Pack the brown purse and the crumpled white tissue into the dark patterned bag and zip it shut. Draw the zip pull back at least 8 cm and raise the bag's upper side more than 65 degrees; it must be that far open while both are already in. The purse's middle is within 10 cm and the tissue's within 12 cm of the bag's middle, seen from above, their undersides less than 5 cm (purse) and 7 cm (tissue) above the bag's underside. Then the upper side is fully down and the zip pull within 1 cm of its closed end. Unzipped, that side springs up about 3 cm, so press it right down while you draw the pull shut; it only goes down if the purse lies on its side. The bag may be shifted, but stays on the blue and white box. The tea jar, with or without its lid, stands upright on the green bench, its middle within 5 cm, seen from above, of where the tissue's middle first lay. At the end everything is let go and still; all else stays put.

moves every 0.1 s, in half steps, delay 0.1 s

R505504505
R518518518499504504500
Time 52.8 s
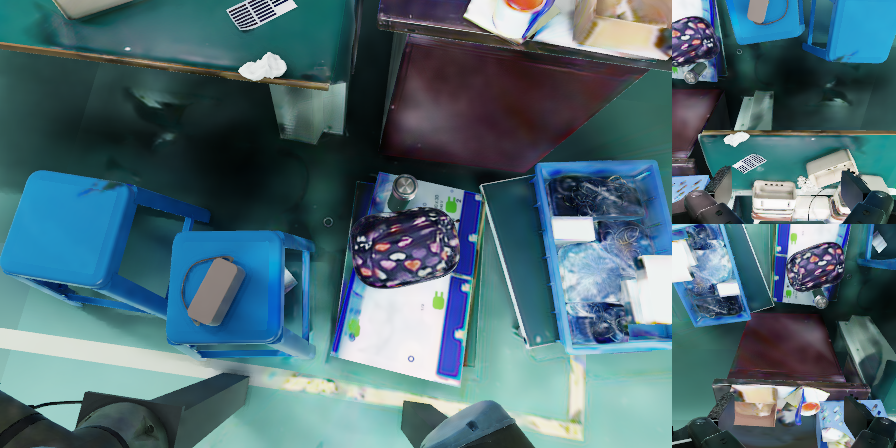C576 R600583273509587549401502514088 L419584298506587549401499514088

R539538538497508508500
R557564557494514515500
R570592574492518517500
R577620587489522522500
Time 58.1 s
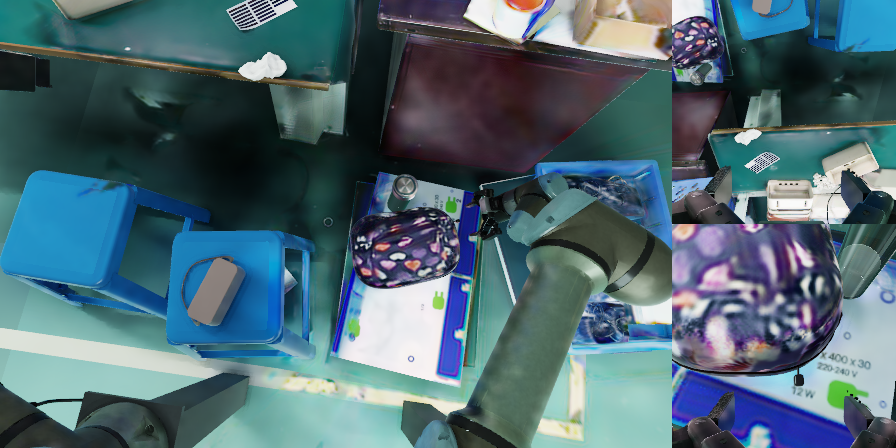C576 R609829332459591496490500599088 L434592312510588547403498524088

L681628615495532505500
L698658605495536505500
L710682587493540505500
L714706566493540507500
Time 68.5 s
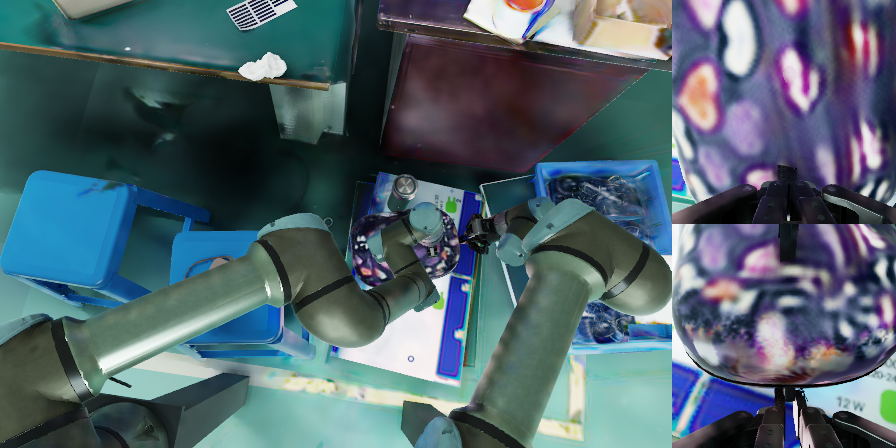C576 R606839318459591495490500599010 L578827315526597503490500600001

R504500481
R504500479
R504500481
R504500483
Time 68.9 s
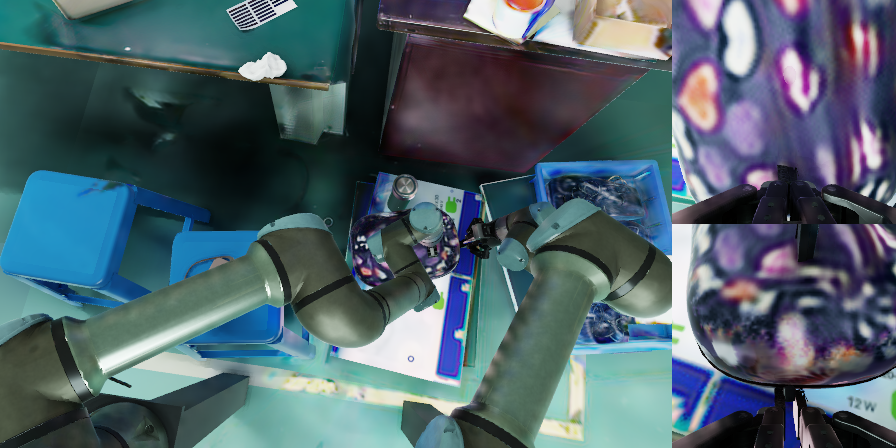C576 R606839315460591496490500599010 L578827315526597503490500600001

R504500483
R502500486
R503500488
R503500488
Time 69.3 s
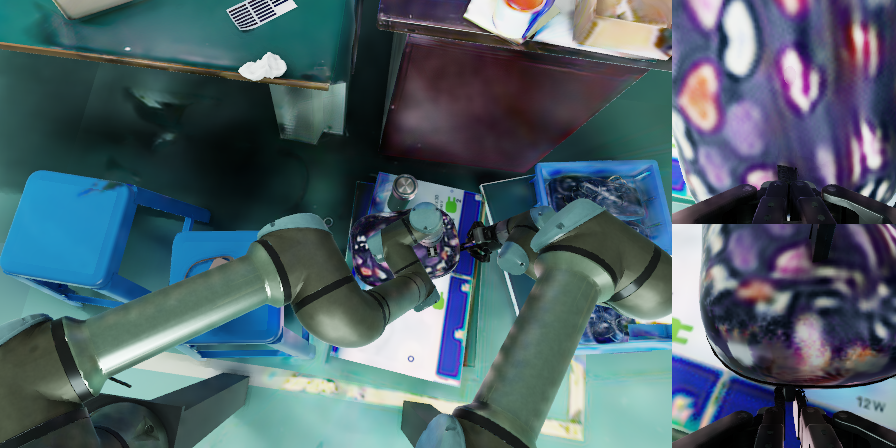C576 R607839312460591496490500599010 L578827315526597503490500600001

R503502490
R503502490
R503500492
R503500490
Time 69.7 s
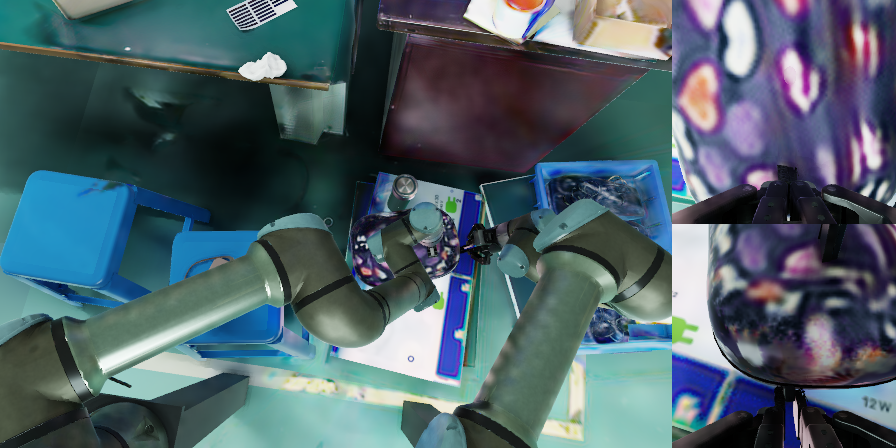C576 R607839311459591496490500599010 L578827315526597503490500600001

R503500494
R503500494
R501500494
R503500494
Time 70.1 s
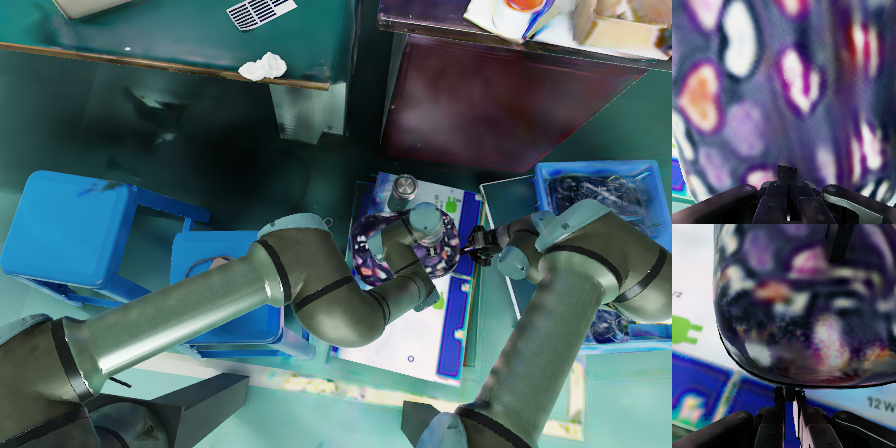C576 R607839310459591495490500599010 L578827315526597503490500600001

R501500496
R501502494
R503500494
R503500494
